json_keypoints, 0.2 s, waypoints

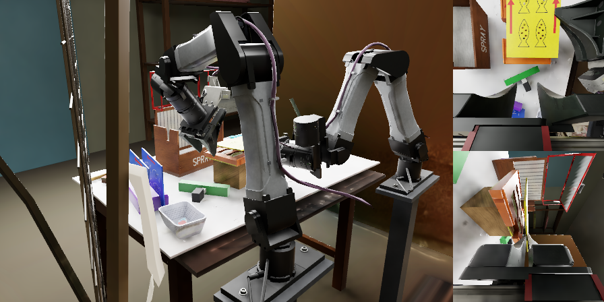R 292 10 124, 100 5 -5, 5 -4 100, 3. L 350 158 136, 5 -67 -74, -100 -7 0, 47. Camera -345 777 427, 68 -67 -31, -71 -71 -1
{"right": {"points": [172.5, 4.7, 129.8, 291.7, 10.8, 112.6, 292.8, 9.9, 135.5]}, "left": {"points": [344.6, 238.4, 225.1, 316.8, 155.6, 136.2, 383.7, 160.5, 136.0]}}

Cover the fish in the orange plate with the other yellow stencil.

{"right": {"points": [179.9, 12.1, 132.0, 299.4, 21.1, 119.7, 299.8, 20.3, 139.7]}, "left": {"points": [344.6, 238.5, 225.2, 317.1, 155.8, 136.2, 383.3, 160.6, 136.1]}}
